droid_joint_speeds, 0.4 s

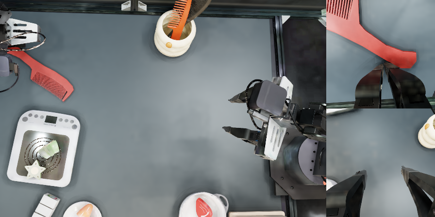R joints -17 -44 46 -2 46 2, 92 -200 232, 19 64 -74, 95 -31 -3, 53. L joints 61 11 28 2 51 151, 315 301 12, -2 0 -100, -2 100 0, 0. Camera 4 -2 854, 16 -9 -98, -1 -100 9

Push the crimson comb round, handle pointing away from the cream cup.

[0.00, 0.00, 0.00, 0.00, 0.00, 0.00, 0.02, 0.02, -0.05, 0.08, 0.00, -0.02, 0.01, 1.00]
